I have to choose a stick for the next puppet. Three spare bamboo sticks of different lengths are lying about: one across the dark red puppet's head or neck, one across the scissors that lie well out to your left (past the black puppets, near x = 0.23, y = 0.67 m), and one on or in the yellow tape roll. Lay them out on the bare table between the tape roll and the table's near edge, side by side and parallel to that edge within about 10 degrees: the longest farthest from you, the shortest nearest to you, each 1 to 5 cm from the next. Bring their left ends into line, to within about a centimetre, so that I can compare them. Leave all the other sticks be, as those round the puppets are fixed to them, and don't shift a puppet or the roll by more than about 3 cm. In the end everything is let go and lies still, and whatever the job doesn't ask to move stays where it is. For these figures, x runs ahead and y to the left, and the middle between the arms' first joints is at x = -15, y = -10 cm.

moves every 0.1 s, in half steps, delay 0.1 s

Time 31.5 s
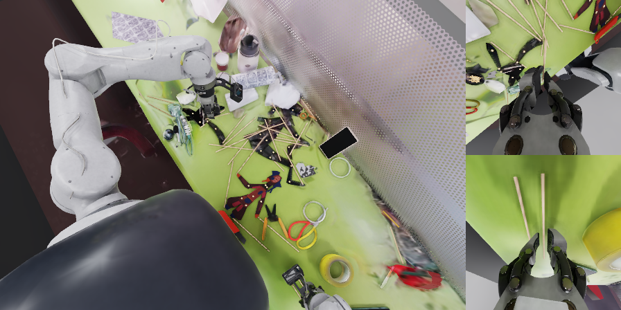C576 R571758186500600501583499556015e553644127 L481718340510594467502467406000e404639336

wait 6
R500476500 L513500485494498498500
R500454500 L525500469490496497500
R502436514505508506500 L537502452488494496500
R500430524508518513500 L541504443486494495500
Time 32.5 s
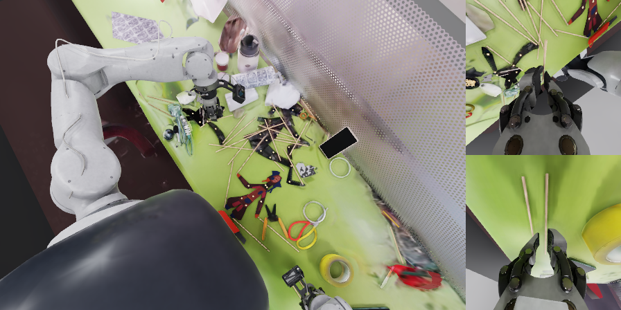C576 R569750187495600502585503553015e552642125 L486718334514591462505461408000e406640336

R503434527507518510500 L538504444486496495500
R503436530507518510500 L538504444486496495500
R499436532508520513500 L540504440486494495500
R503442530509518511500 L535504444486496495500
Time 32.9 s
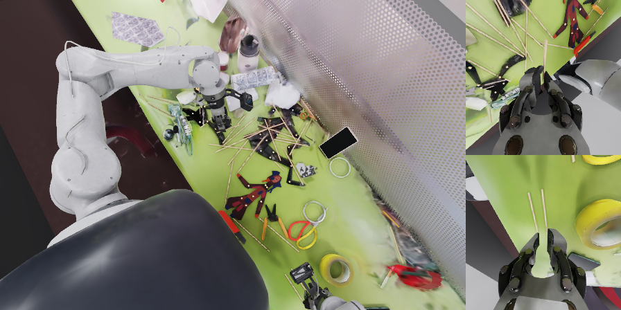C576 R568738193486599508591509541015e551640123 L495718323519587454507452412000e409643336

R500448534508520513500 L535506444486496495500
R496450539507522515500 L540506440486494495500
R501458540507518510500 L536504442486496495500
R498466548509518511500 L536504442486494495500
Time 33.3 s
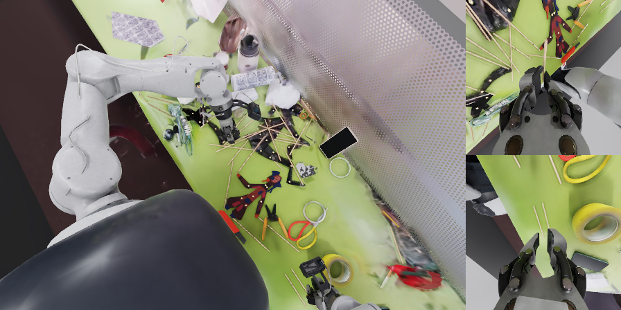C576 R567729199479597514594516530015e552639124 L502718313524582448509445417000e412646336

R492470556508522516500 L540504440486494495500
R494476553508518513500 L535504444486496495500
R494480557506518512507 L535504444486496495500
R491480565507522515507 L540504440486494495500
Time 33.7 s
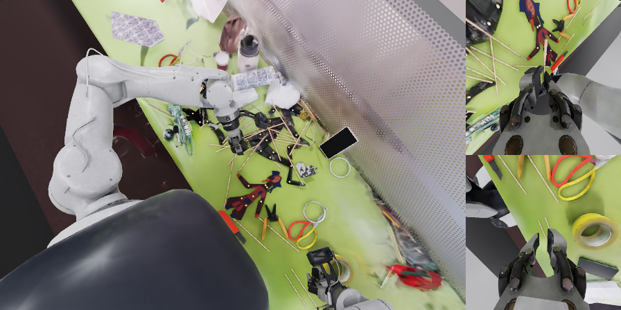C576 R564725209471593523595525517017e554639127 L510719303530576443511438423000e415650336

R490482562508518513505e515516523 L536502442488494496500
R491484560508518513500e513518524 L535502444486494495500
R486486564507520517500 L539504439485494494500
R487486559507518515500 L535504444486496495500
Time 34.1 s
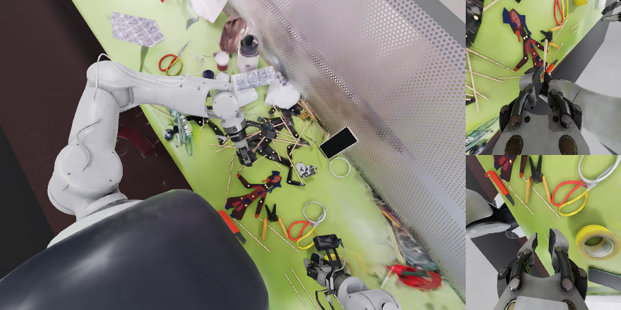C576 R562721223465588533593536503022e558641132 L519719290536568437512429430000e420656334

R487486562508520513506 L536504447488496496500
R487484567508522516506 L541504443486494495500e521542481
R487484559507518515500 L535504444486494495500e520542480
R489484561508518513500 L537504445486494495500
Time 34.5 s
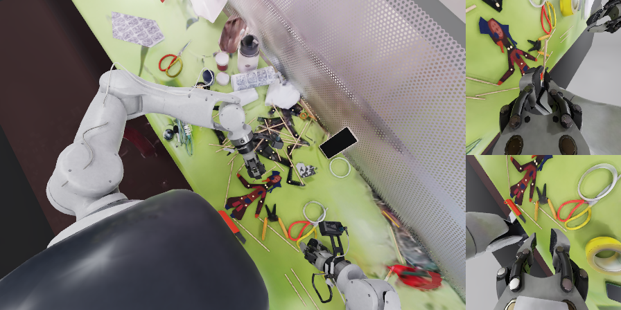C576 R559718234462583542589544493027e560643136 L526719281541562433512424436000e424661332

R488484565508520516500 L541502443486494495500
R488486558507518515500 L537500445486494495500
R489486561507518515506 L537502445486494495500
R487484562508520516506e504524522 L538504446485494497500
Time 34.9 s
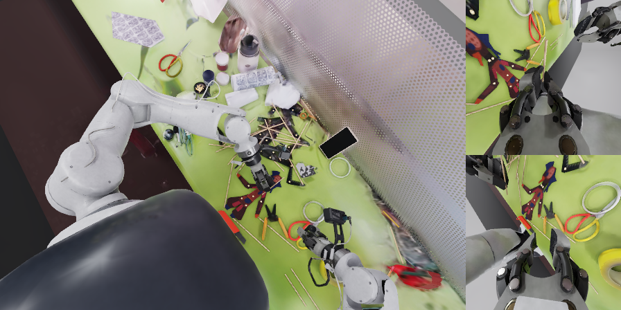C576 R557715246460576551582554484029e562645141 L534719271547555430512418444000e428667328

R488486558508518513500e503524520 L534504446485494497500
R490492535504510508500 L518504468492496497500e509528477
R493494527503508507500 L513504475494498498500e507524480
R496492529504510508500 L517500476494498498500
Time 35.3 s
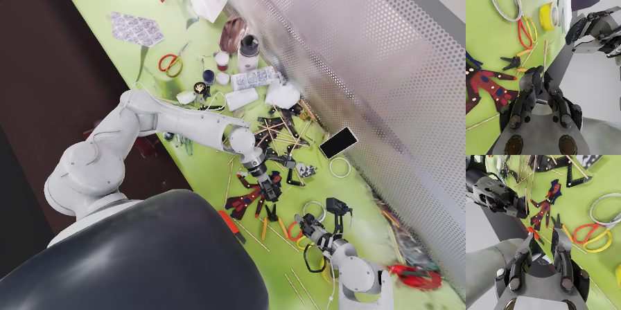C576 R555712254460571558577560478032e562648144 L539720264550549428512414450000e432672324

R493492530505510506500 L520500472494498498500
R495494524504508505500 L515502479494498498500
R493496520502506504500 L510504483
R497496518502504504500 L506502485496498499500
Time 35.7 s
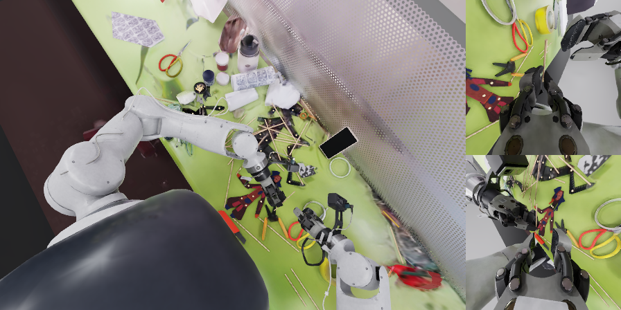C576 R554711259461568562573564475032e563649146 L543720260551546427511413453000e434675322

R497496515502504504500 L508500486
R498496513 L505502486
R499498512500504503500 L507500487496498499500
R498496513502504504500 L507502490
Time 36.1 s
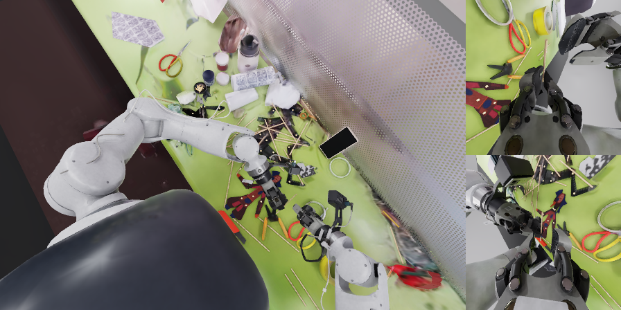C576 R554711261461567563571566475032e563649147 L544720258553544427511412454000e435676321

R499498512 L504502491
R500498507 L502500494
hold
hold
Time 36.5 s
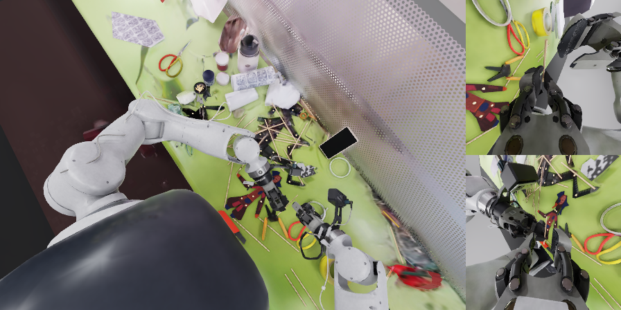C576 R554710263460566564570567474032e563650148 L545720257553543427511411455000e435677320

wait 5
R500510510499506502489
R498520516499510504489
R493524517499508504493
R492524511499506504500
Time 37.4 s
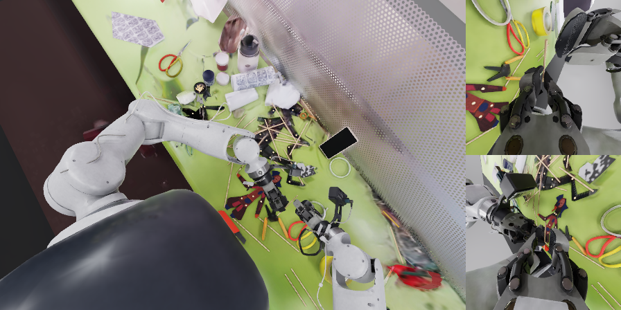C576 R554713266463565566567568470022e563651149 L545720256553543427511411455000e435677320

R494516508
R494514505
R494512505
R491514506
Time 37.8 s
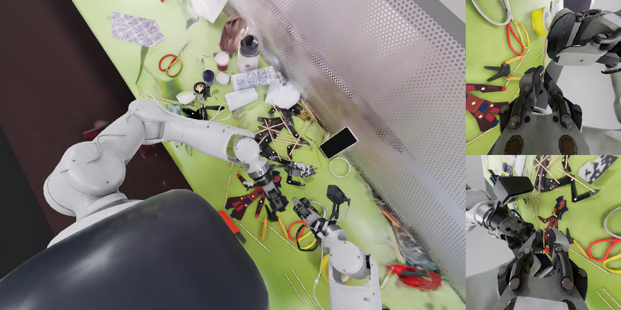C576 R553714268463565567566569470022e563653151 L545720256553543427511411455000e435677320

R493514507
R493514507
R493510503497500500478
R496508499497500500478
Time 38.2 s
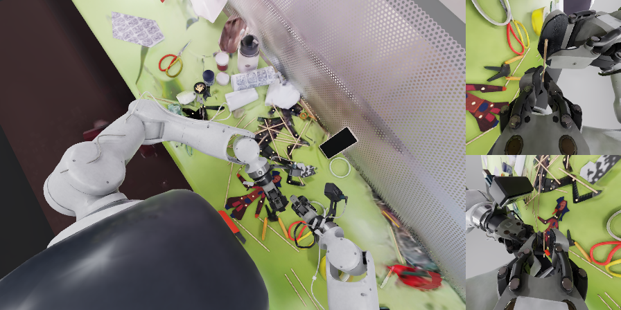C576 R552716269463565566566569469012e563653152 L545720256553543427511411455000e435677320

R497504498500498500488
R497502498
R497502498
R497504498
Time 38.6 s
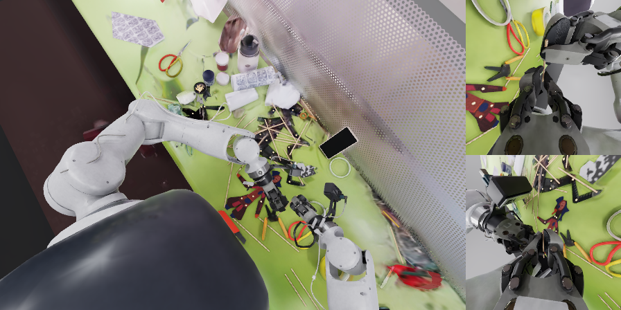C576 R552716269463565566566569469002e563654152 L545720257553543427511411455000e435677320

R497504498
R497502498
R497502498
R497504498
R497504498
R497502498
R497502498
R497504498
R497504498
R497504498
R497502498
R497502498
R497502498
R497502498
R497502498
R497502498
hold
L502498501500500500522
L502498501500500500522
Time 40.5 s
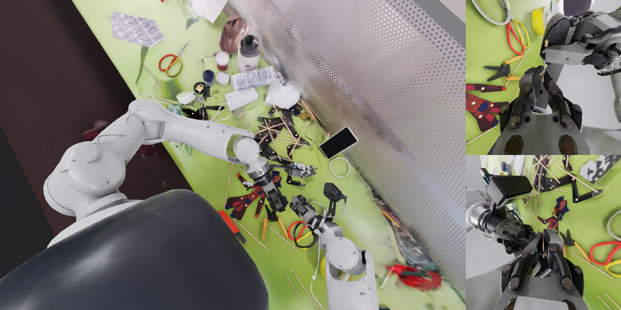C576 R552717269463565566566569470002e563654152 L544720256553543427511411455005e435677320

L502498501500500500517
R504500501
R504500501
hold
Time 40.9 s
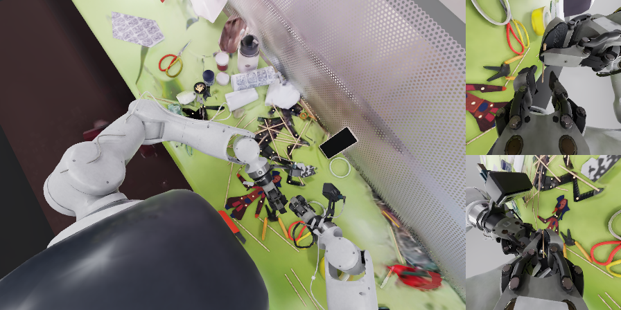C576 R552717269463565566566569470002e563654152 L545720256553543427511411455022e434676321

hold
L492494511
L483486524
R501502488498496496499 L471478543501500498505
R499506477496490492499 L464472550501500498505
R499506477496490492499 L471480541
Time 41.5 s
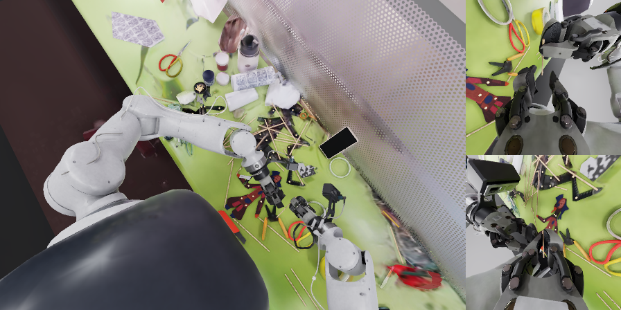C576 R552718266462567564569567471002e563653151 L540716264553543427511411455026e430673323

R498508469495486489499 L469478539500500500516
R497514453493480485499 L461474544498500499515
R500512456493482485499 L466476547500498500510e459484510
R500512456493482485499 L465476546500500500521
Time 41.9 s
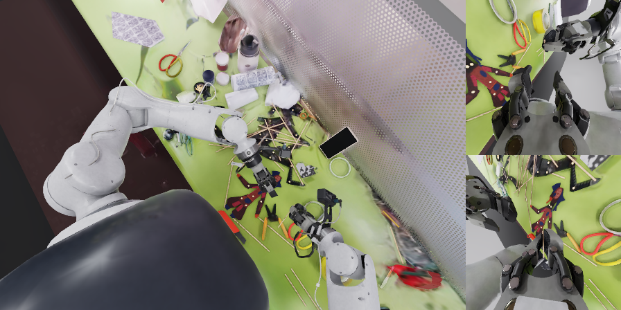C576 R551720259461573556577559477002e563651149 L534711272553543427511411456041e423669327

R498514452494478484499 L462472549500500500520
R498514454493480485499 L466476552502500501513
R498514447492478484499 L481488526
R497516439491472479499 L494496505
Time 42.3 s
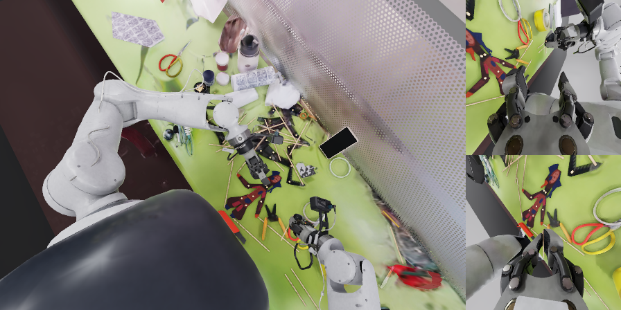C576 R550723249461580547586549487002e563649146 L528706281553544427512411455060e417665329

R497520432489470477499
R495520432491470479499e488498472
R496520430491470479499e488498469
R493520431491470479499
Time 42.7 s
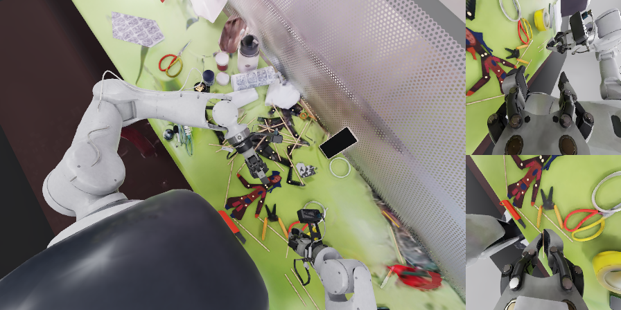C576 R550728235466588532594534504002e561647141 L528706280552543427511411455060e417665329

R496520430491470479499
R496520430491470479499
R496520430489472477499
R494520429489470477499
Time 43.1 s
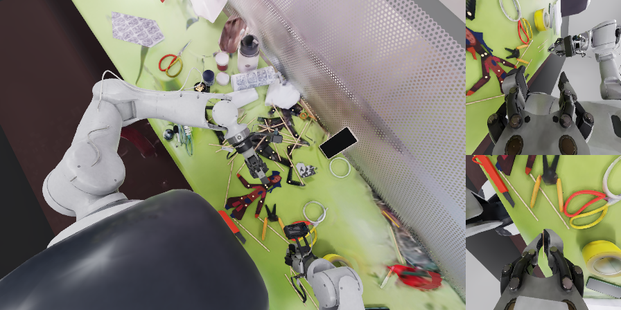C576 R549733221476595519595519523002e559646135 L528706280552543427511411455060e416665329

R493520431491470479499
R494520429490470480499
R491524427488470479499
R491526427488470479499
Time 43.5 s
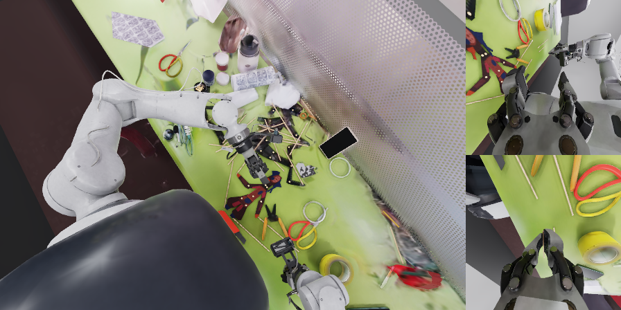C576 R550737207489599508590506543002e556644130 L528706280552543427511411455060e416665329

R488516455493484490499
R491528464495490494499
R498546462495486489499
R490550456496486492499
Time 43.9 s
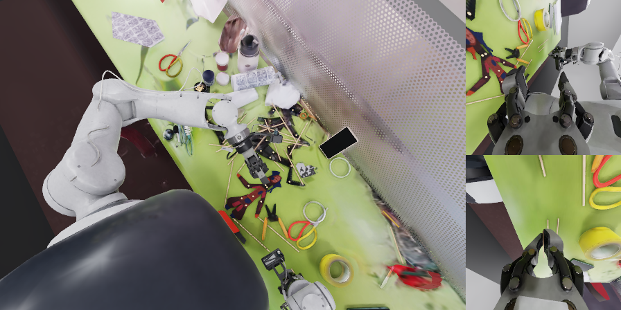C576 R549743198498600503584500554002e553645127 L528706280552543427511411455060e416665329

R491546469497494498499e489516492
R494544481
R495540489
R496530495
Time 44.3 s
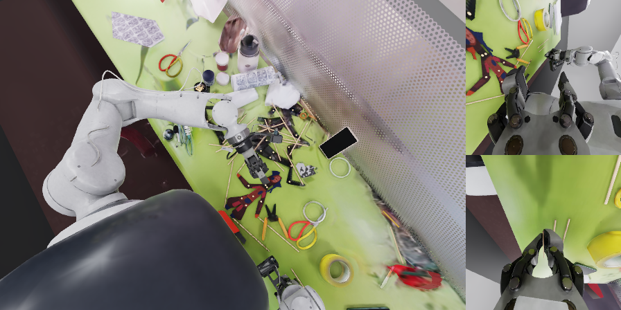C576 R548752194499600502583500556002e552647126 L528706280552543427511411455060e416665329

R498524496
R498520496
R497514498
R497512500
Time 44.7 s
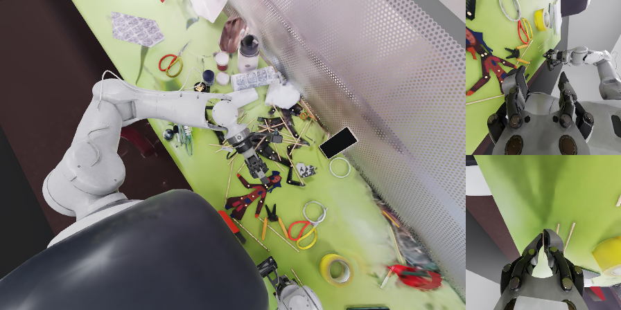C576 R548755192499600501583500556002e552648127 L528706280552543427511411455060e416665329

R499512502
R499512502
R499512502
R499512504
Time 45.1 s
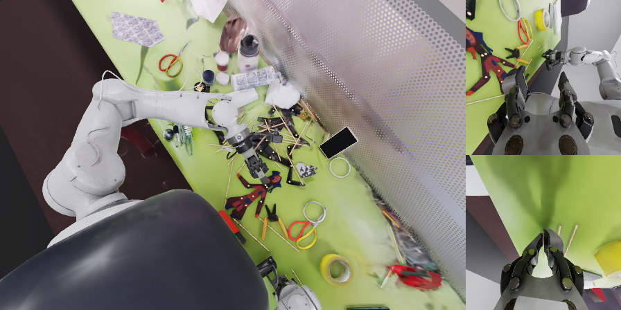C576 R548758192499600501583500556002e552649127 L528706280552543427511411455060e416665329

R500508503
R499504502500498500515
R499502502500498500515
R498502503500500500512
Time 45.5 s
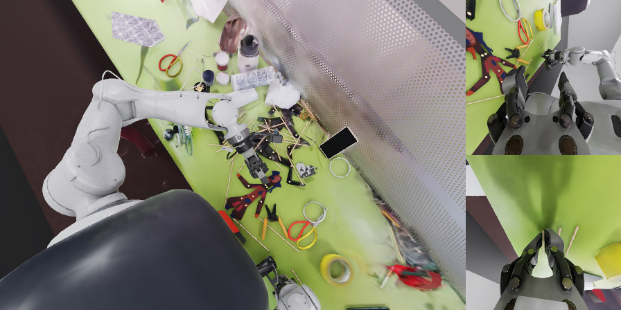C576 R548759193499600501583500556014e553650128 L528706280552543427511411455060e416665329

hold
hold
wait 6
R500482500
R500464500
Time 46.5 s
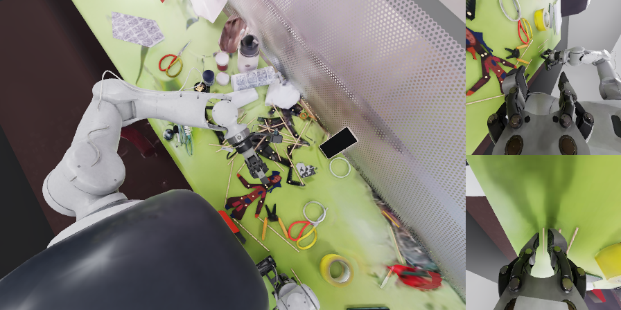C576 R547757192498600501583501556015e552648126 L528706280552543427511411455060e416665329

R503430502503500500518
R506408502504500498518
R509394504502500497538
R509390504502500497529
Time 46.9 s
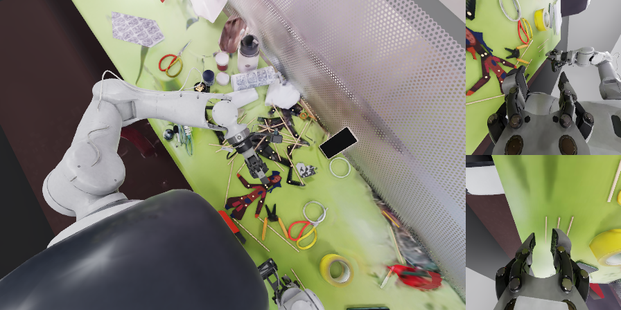C576 R546740192497600500583502556049e550644122 L528706280552543427511411455060e416665329

R510430507502500497518
R509474504
R504496501
R503498502
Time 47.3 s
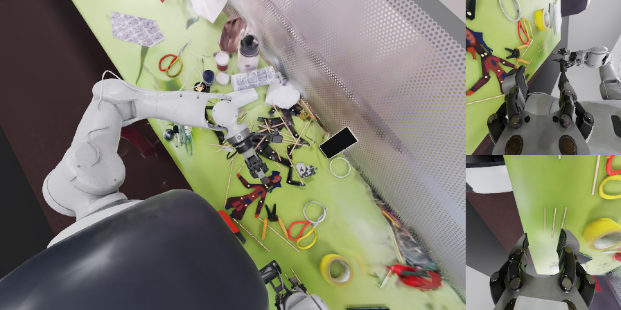C576 R547734193498600501583501556059e548641120 L528706280552543427511411455060e416665329

R503498502
R503498502
R503498502
R503498502
R503498502
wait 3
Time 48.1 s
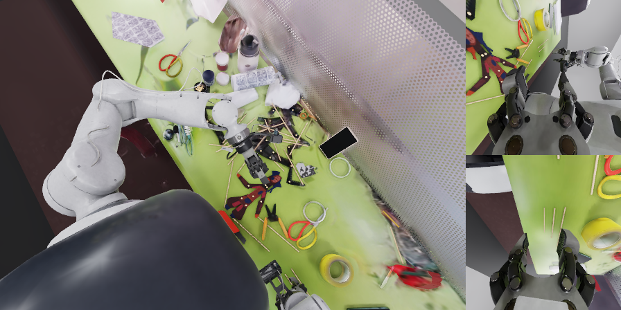C576 R548734193499600501583500556059e548641120 L528706280552543427511411455060e416665329

hold
hold
hold
hold
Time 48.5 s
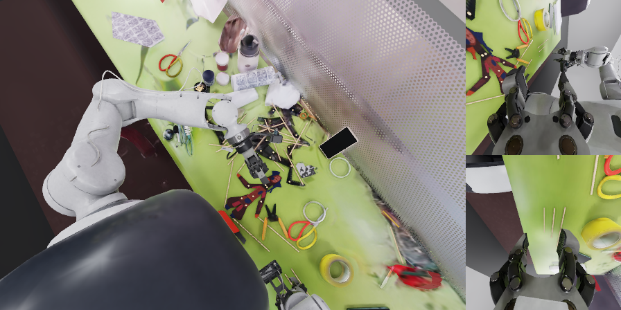C576 R548734193499600501583500556059e548641120 L528706280552543427511411455060e416665329

hold
hold
hold
hold
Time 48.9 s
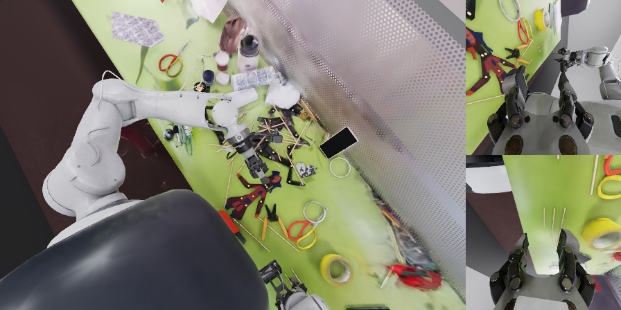C576 R548734193499600501583500556059e548641120 L528706280552543427511411455060e416665329

hold
hold
hold
hold
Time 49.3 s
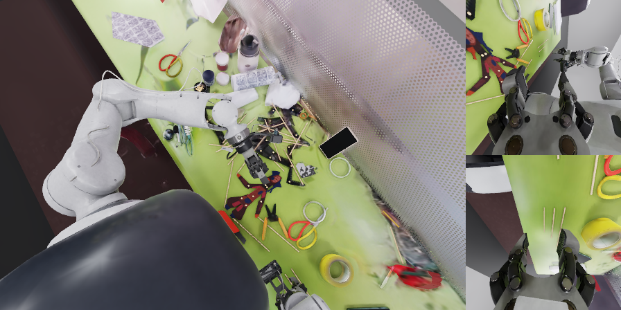C576 R548734193499600501583500556059e548641120 L528706280552543427511411455060e416665329

done
